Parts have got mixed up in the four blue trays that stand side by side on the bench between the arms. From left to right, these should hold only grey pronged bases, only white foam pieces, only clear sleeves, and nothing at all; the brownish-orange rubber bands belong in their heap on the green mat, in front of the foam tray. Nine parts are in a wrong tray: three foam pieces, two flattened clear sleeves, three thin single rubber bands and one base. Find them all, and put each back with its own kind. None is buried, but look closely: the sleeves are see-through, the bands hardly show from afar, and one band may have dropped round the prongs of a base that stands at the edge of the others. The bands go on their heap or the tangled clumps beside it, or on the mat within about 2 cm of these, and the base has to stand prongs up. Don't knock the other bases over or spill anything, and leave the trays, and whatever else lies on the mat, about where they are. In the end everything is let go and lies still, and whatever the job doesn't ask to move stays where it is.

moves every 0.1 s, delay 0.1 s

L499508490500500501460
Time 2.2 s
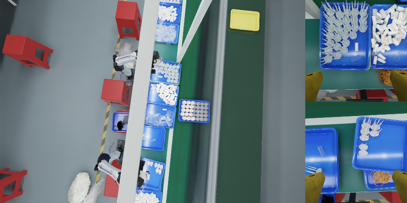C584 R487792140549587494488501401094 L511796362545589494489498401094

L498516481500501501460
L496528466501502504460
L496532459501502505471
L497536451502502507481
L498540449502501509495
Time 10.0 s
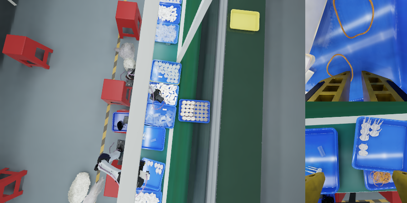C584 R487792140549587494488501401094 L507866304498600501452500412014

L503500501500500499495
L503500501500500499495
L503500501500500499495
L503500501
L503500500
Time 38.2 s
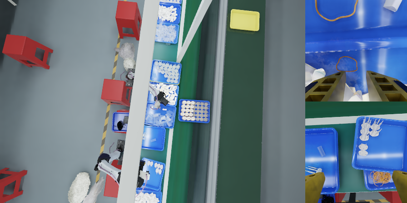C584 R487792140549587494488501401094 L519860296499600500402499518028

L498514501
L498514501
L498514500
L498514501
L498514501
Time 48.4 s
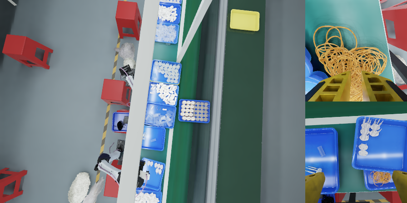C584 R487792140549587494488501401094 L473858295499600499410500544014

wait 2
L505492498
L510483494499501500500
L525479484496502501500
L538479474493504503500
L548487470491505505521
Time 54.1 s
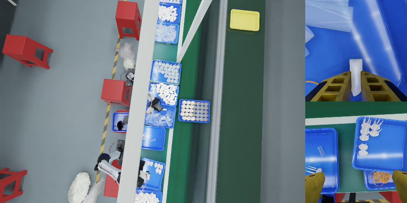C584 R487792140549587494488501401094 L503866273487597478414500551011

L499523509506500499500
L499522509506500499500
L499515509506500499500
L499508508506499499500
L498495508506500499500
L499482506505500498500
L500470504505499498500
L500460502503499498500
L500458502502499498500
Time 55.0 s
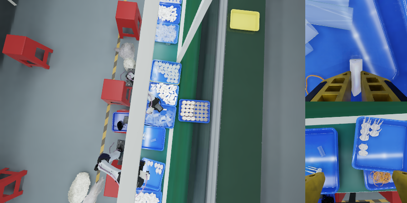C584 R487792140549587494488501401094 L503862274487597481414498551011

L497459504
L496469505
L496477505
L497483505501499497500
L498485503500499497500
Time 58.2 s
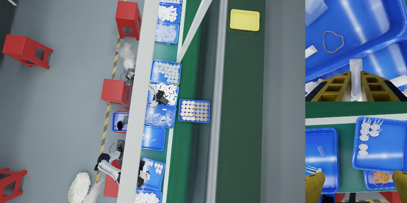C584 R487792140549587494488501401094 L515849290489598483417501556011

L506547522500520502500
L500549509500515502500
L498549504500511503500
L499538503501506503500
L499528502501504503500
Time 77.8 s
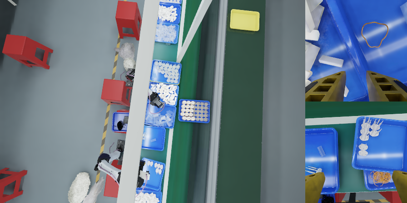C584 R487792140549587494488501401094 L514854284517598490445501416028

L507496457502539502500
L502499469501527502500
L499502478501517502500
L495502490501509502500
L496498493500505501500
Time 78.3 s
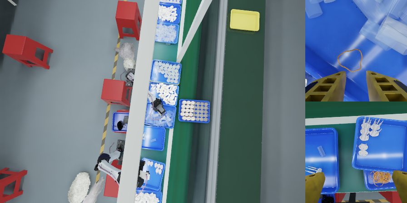C584 R487792140549587494488501401094 L518856271510599487419501441028

L497495495499504500500
L498494494499503500500
L498494494499503500500
L498493494
L498494494
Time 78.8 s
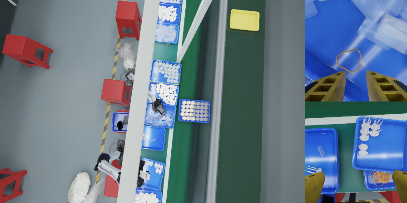C584 R487792140549587494488501401094 L517857271510599488418501443028

L498494494
L498494494
L498494494
L498494494
L499494494
L499495495
L499495495
L499496496
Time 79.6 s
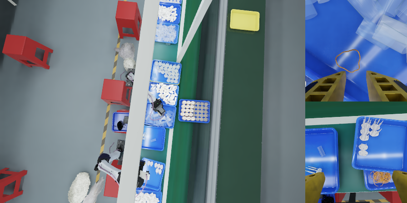C584 R487792140549587494488501401094 L517856271510599488418501443028

L499496496
L499496496
L499496495
L499496496
L499497496
L499498497
L499498497
L499498497
L499498497
L499498497
L499499497
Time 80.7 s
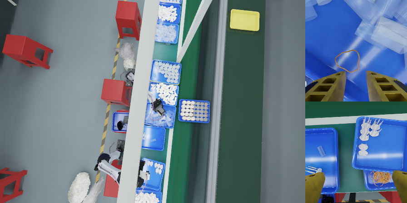C584 R487792140549587494488501401094 L517855270510599487417501444028

L500500499
L500500500
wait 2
L500503500500503500500
L500506499500506500500
L499509499500508500500
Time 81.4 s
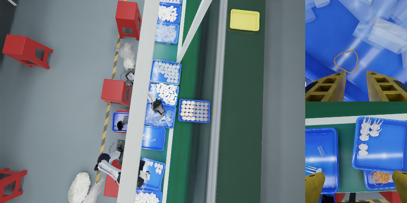C584 R487792140549587494488501401094 L517855270509599486416500446028

L499511499500509500500
L499513499500509500500
L499514501500509500500
L498516501500509501500
L499517502500509501500
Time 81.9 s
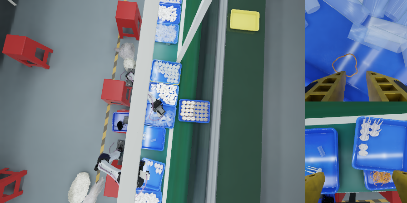C584 R487792140549587494488501401094 L516857269508599485411500455028

L500513502500506500500
L500513502500504500500
L500513502
L501514503
L501515503
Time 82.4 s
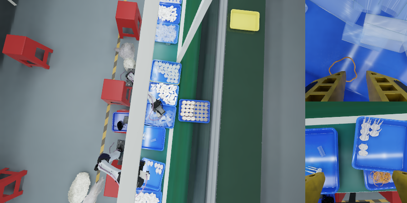C584 R487792140549587494488501401094 L516860268507599484408500461028

L501515503
L500515503
L500515503
L500515503
L501515503
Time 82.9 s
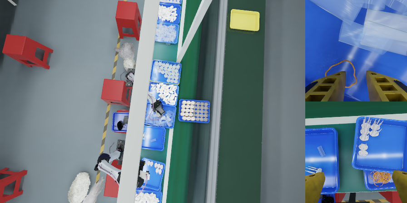C584 R487792140549587494488501401094 L516864269507599484408500462028

L501515503
L500515504
L500515504
L500516504
L500500500
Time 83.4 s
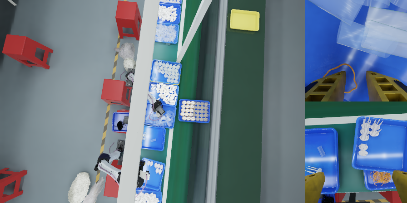C584 R487792140549587494488501401094 L516866268507599484408500462028

hold
hold
hold
L500501500500500500495
L500501500500500500495
L500501500500500500494
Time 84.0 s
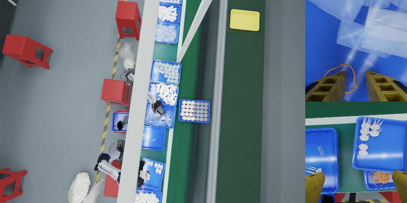C584 R487792140549587494488501401094 L516866268507599485408500462025

L500501500500500500494
L500501500500500500494
L500500500500500500494
L500501500500500500494
L500501500500500500494
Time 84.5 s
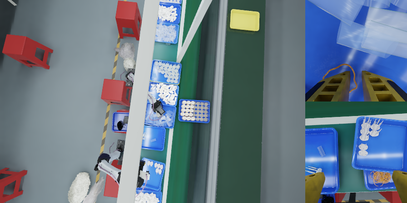C584 R487792140549587494488501401094 L516866268507599485408500462015

L500500500500500500495
L500501500500500500495
L500500500500500500495
hold
hold
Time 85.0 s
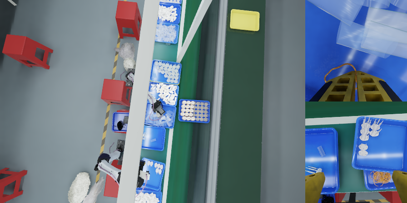C584 R487792140549587494488501401094 L516866268506599484408500462001

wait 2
L500492501
L500484501
L500471500
L500460500
L500456501
L498457504
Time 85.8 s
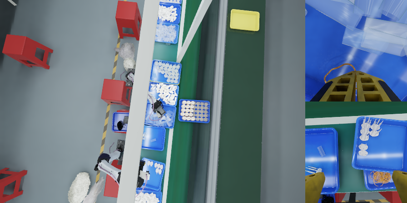C584 R487792140549587494488501401094 L517859267506599484408500462000

L496468506
L495479506
L496486506
L498486503
L499486502
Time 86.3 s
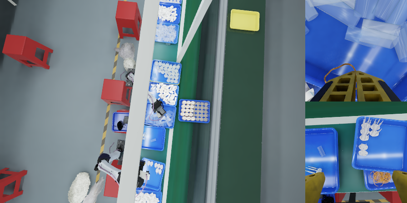C584 R487792140549587494488501401094 L516853268505599486408499462000

L500485501498500498500
L500485500498500498500
L500485500498500498500
L501485500498500497500
L501485500497500497500
L501485500497500497500
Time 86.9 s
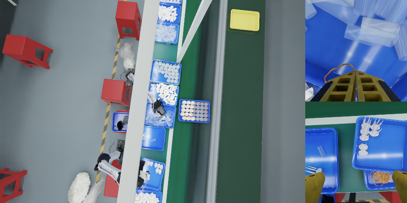C584 R487792140549587494488501401094 L516853268504599487408499462000

L501485500497500497500
L501485500497500497500
L501485500497500497500
L501487500498500498500
L501491500
L500497500
hold
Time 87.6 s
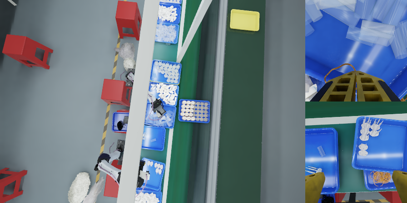C584 R487792140549587494488501401094 L516850268506599484408500462000

hold
L492499510
L483499519
L469499533
L464496538498500498500
L458496543496500497500
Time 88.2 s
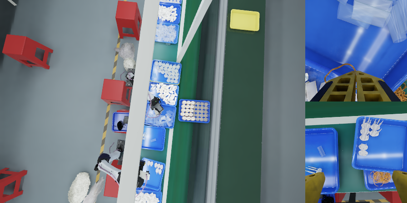C584 R487792140549587494488501401094 L508851277504599487408499462000

L456497544495499496500
L455500545495499497500
L455502545495499497500
L459506541496498498500
L461510538497498499500
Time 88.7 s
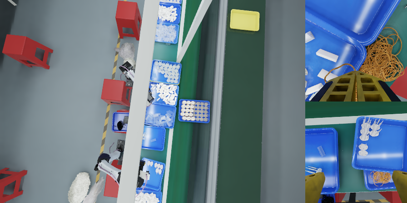C584 R487792140549587494488501401094 L487849299507598483407500463000

L469514530498498500500
L473519526
L484522516
L491524508
L498517500
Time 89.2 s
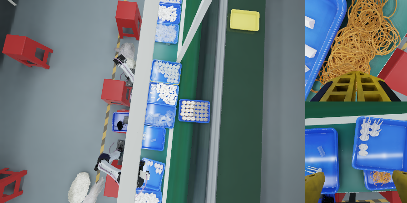C584 R487792140549587494488501401094 L475854312507598482407500463000

L501510497
L502505496
L500505498
L499505499
L499506500
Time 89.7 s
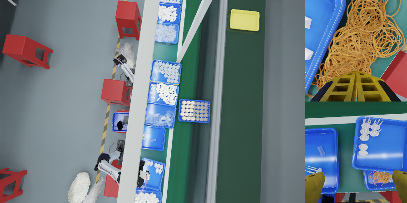C584 R487792140549587494488501401094 L475856311509598480407501463000

L499506500
L498506500
L498506501
L498506501
L498506501
L498506501
L498506501
L498506501
L498505501
L499505501
L499503500
hold
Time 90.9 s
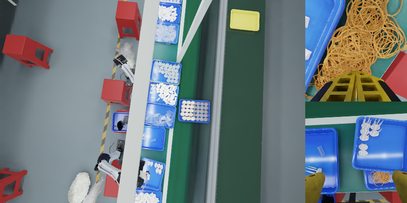C584 R487792140549587494488501401094 L475857311508598481408500462000

hold
hold
hold
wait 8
L500500500500500500514
L500500501500500500514
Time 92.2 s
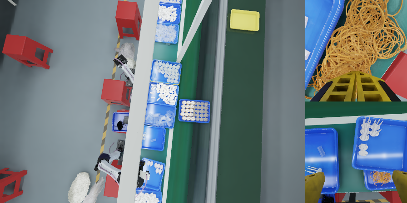C584 R487792140549587494488501401094 L475858311508598481408500461002

L500500500500500499509
hold
hold
L502498500
L506486504500500500500
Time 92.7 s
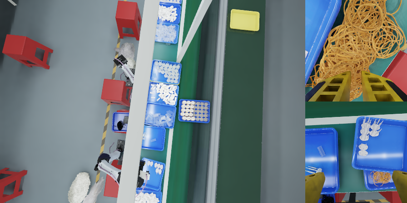C584 R487792140549587494488501401094 L474858311507598481408499462014

L509474509500501500500
L522468526502505502529
L534465540502509503529
L542474557505514506515
L541484565507521509500
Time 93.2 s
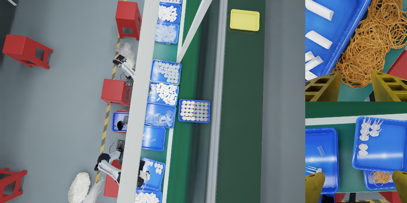C584 R487792140549587494488501401094 L483850320506598482409498459042

L539493566509525512500
L538495565508528512500
L534495558506526510500
L532495556506524508500
L525496548506520506500
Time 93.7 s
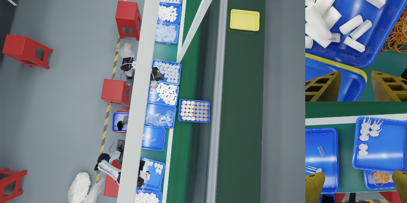C584 R487792140549587494488501401094 L504849345493599491404490474042

L520497542505517506500
L512500532504513505500
L507502524503509504500
L501500515502506504500
L499498510501504503500
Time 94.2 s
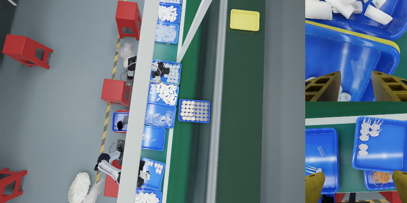C584 R487792140549587494488501401094 L512851357488599496402487487042

L499495507501503502500
L498495506501502502500
L498495506
L498495506
L498495506
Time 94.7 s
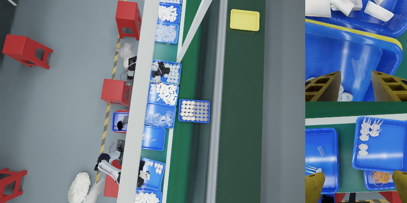C584 R487792140549587494488501401094 L512851358487599496401487489042

L498495506
L498495506
L498496505
L497498503
L497500501
L498500501
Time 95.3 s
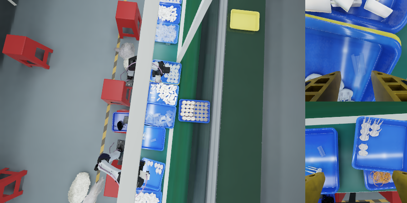C584 R487792140549587494488501401094 L512850359487599497401486490042

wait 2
L497509502
L495518503
L494526503
L494531502
L498526501
